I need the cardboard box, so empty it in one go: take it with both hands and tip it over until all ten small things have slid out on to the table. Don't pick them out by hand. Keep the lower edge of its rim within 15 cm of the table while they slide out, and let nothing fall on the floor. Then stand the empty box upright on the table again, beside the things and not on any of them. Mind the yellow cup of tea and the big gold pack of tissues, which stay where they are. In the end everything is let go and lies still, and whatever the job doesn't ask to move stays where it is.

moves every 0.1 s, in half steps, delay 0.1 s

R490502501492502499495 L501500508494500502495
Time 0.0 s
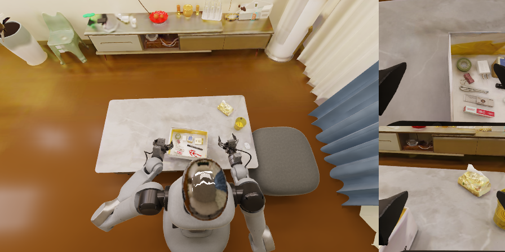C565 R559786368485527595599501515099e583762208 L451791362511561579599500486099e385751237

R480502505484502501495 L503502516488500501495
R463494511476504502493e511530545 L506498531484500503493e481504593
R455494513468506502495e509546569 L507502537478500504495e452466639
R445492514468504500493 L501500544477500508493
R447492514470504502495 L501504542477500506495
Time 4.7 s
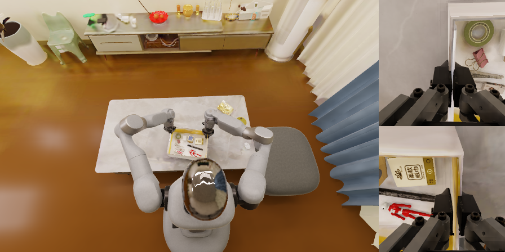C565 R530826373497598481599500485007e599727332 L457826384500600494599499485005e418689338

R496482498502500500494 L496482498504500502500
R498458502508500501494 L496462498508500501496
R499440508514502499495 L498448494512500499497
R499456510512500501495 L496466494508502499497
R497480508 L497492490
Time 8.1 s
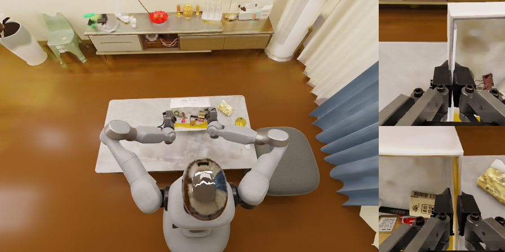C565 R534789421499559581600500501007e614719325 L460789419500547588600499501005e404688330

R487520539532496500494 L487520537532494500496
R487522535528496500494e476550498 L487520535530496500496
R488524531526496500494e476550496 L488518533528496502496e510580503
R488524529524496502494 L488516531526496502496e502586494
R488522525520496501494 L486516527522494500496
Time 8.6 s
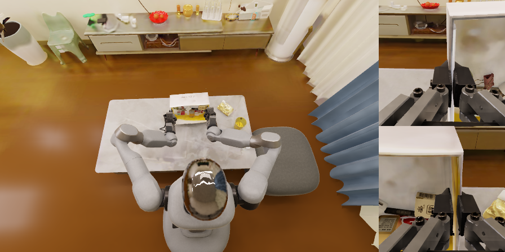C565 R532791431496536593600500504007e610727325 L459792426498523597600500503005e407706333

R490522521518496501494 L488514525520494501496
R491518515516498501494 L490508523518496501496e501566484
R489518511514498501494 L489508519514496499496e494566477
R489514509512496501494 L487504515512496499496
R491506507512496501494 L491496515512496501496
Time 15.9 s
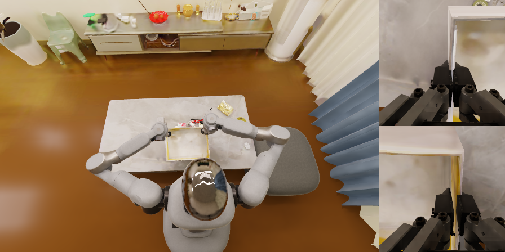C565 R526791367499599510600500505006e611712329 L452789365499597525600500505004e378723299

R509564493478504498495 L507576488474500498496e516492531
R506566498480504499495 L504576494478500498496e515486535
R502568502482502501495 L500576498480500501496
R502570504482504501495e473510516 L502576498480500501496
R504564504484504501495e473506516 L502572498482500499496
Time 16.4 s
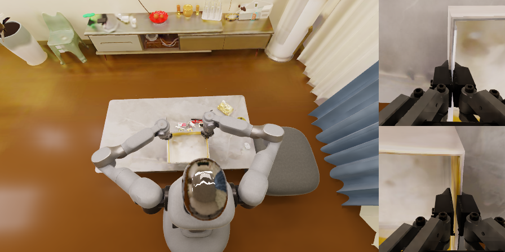C565 R527808365500600492600500504006e606714332 L453807364500600507600500503004e383723305

R503554508488502499495 L502564500486500499496e518490529
R501544510492502499495 L500552500490498499496e516478529
R499534508494504502495 L498540502492498501496
R501526508494504502495 L500532502494498500496
R501516508 L500522500
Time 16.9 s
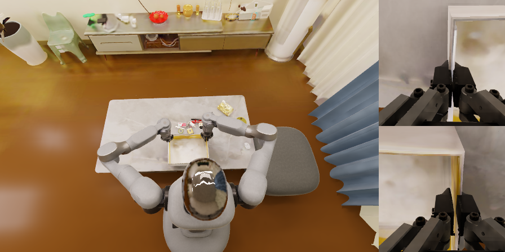C565 R527821365501599483600500503006e601718334 L454820364501600497600500503004e387723311

R500514506 L498520498496500500496e507474519
R500512506 L500520498e508468523
R499512508498502500495e491496507 L496518498
R499510508e489494507 L498518498498498502496
R501508510 L500516500
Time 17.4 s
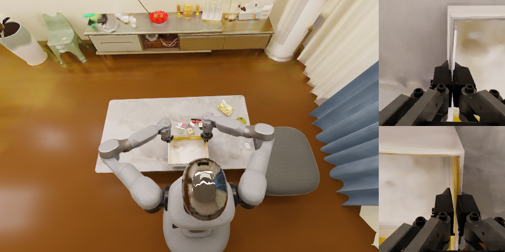C565 R527825364500598481600500503006e600720335 L454824364501600495600499502004e388720314

R501508510 L502516500496498500496e509488515
R501506508 L500514496e507486513
R503504508 L500508496
R503504508 L502504494
R503504508 L502504494
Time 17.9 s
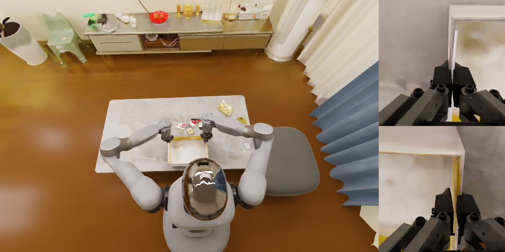C565 R527826364501598480600500503006e599719336 L453826365500600494600500503005e389718316

R503504508 L502504494
R503504508 L502504494
R503504508 L502504494
R503504508 L502504494
R503502508500502500538 L502504494500500500540
R503502508500502500538 L502502494500500500540
R504494504498500500531 L504494500500500500532
R500488500498500500512 L502486506500498500513
R502464500504500500500 L502462506504498498500e492466501
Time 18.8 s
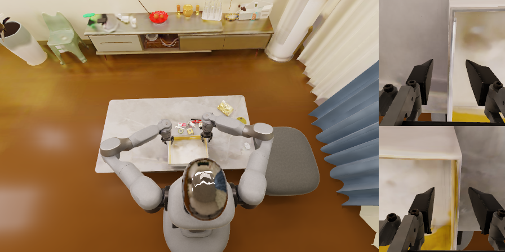C565 R527826365500598480600500502042e599719335 L453826363500600493600500502042e389718316

R500442500506500500500 L504442504508498499500e484454493
R501426492518500501500 L502428496520498499500
R493424479528500504500 L505424484530500500500
R496428470532496502500e554454476 L508428475532502498500
R496432472532496502500e544454479 L514432477532502498500
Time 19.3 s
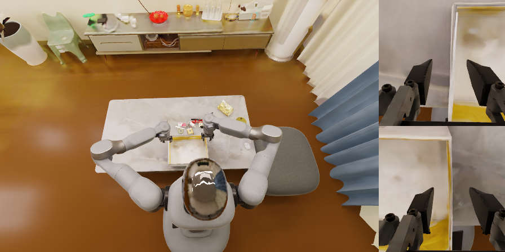C565 R527812364500600495600500501043e607717331 L452812361499600508600501503043e383710310

R500462478518496501500 L511462485520500499500
R499488484 L513484493506502498500
L504496504
R504500502 L500496506
R504500502 L500496506
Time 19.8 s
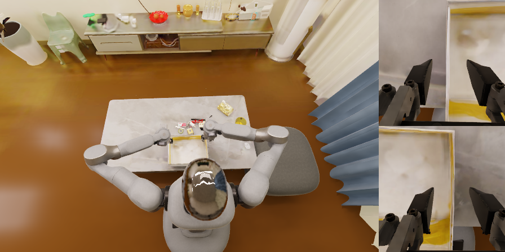C565 R527805361499600506600501503043e612712329 L454806358499598519600500502043e378708304

R504500502 L502496506
R504498502 L502496506
R504498502 L502496506
R504500500 L502496506
R504500500 L500496506
R504500500 L500496506
L500498504
L500498504
L500498504
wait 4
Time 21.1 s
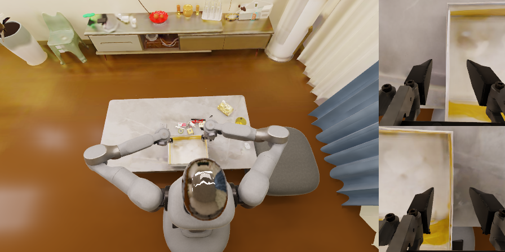C565 R527805361499600506600501503043e612712329 L454805359500598519600500502043e378708304

hold
hold
hold
hold
hold
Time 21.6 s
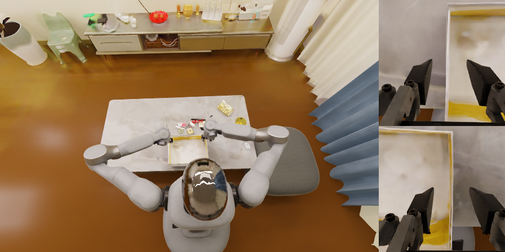C565 R527805361499600506600501503043e612712329 L454805359500598519600500502043e378708304

hold
hold
hold
hold
hold
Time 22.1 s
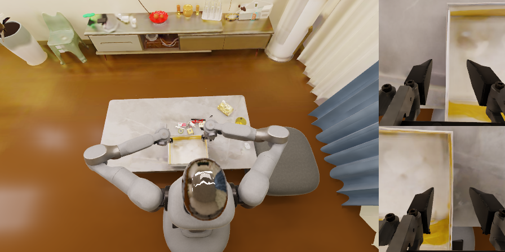C565 R527805361499600506600501503043e612712329 L454805359500598519600500502043e378708304

done
